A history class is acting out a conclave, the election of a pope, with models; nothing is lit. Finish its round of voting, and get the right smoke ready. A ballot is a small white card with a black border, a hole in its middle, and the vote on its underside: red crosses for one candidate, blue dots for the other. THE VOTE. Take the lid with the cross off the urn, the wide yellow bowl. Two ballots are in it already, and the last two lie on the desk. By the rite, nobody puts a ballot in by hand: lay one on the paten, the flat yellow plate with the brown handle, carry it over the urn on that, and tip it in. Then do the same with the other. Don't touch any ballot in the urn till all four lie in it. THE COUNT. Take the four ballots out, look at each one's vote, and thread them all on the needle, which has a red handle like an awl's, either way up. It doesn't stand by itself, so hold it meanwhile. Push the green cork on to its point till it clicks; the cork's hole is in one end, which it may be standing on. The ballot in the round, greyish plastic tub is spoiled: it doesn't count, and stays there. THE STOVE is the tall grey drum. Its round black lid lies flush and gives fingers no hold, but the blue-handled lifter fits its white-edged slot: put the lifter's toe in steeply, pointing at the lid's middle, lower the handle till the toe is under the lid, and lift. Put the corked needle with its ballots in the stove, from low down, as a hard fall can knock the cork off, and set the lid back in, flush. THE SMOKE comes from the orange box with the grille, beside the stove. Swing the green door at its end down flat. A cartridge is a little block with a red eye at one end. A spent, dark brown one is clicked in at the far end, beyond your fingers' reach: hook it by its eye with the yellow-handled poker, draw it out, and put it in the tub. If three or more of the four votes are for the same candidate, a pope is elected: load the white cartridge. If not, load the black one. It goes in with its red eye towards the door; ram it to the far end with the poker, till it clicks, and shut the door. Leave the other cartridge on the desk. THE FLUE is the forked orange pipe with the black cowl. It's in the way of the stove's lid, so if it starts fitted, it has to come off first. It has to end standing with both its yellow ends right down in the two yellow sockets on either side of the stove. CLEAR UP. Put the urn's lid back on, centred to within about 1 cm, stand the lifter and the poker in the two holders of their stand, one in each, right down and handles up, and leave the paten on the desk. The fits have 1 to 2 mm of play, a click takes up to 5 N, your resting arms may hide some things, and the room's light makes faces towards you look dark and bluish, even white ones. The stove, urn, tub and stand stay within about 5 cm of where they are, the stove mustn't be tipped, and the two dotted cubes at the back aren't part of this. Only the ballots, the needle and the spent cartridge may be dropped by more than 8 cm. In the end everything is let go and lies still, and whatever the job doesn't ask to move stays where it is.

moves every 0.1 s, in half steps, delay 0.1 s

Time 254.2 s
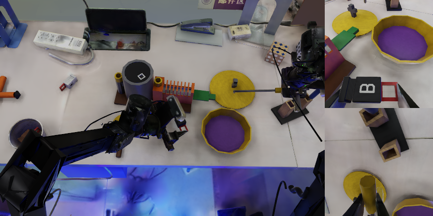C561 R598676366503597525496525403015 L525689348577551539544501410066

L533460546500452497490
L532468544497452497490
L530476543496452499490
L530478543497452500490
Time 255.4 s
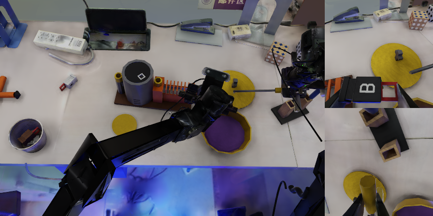C561 R598676366503597525496525403015 L547680370525550583596499471066

L505524523499468501490
L494530514500478503490
L490526510501486501490
L489516508503490500490
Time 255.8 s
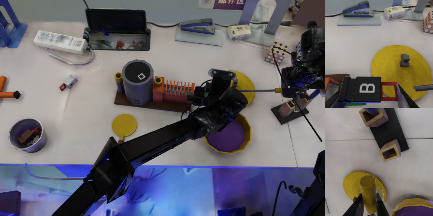C561 R598676366503597525496525403015 L549686373514551585599500484066

L490510507503492500490
L490510507503494500490
L490512507503494500490
L490512507
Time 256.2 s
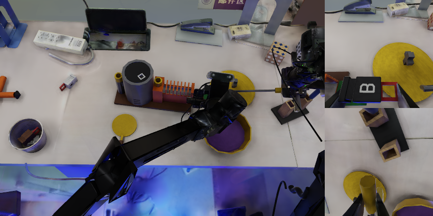C561 R598676366503597525496525403015 L548688373513552585599500485066

L489510508504496499490
L490506507
L493496507
L497486506
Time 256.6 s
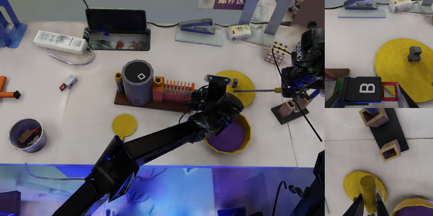C561 R598676366503597525496525403015 L547691373512551585599500486066

L496488504
L496488504
L496488504
L496490504
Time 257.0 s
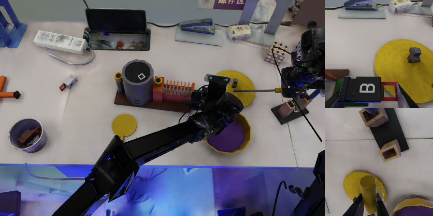C561 R598676366503597525496525403015 L547691373512551585599500486066

L497490503
L499492501
L499494501
L499496501
